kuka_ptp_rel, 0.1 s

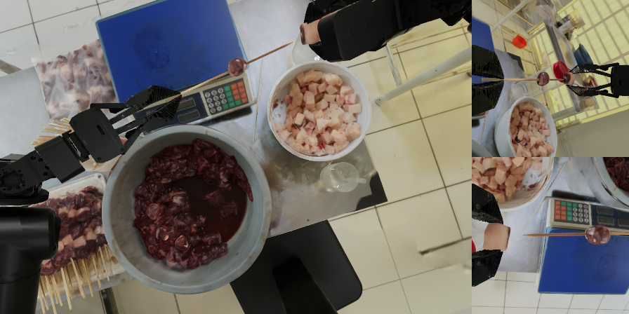R joints -84 -69 78 -131 -14 57 53, 494 -232 290, 42 20 -89, 91 -3 42, 31. L joints -47 49 -50 -94 28 -5 -53, 504 36 287, 13 -93 -36, -91 3 -42, 3. Camera 327 -6 735, 7 -2 -100, -45 -89 -2

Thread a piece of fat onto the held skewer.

R: PTP_REL {A1 0.02, A2 0.60, A3 -0.02, A4 -0.09, A5 -0.04, A6 0.66, A7 -0.19}
R: GRIP(26.7)
L: GRIP(0.0)
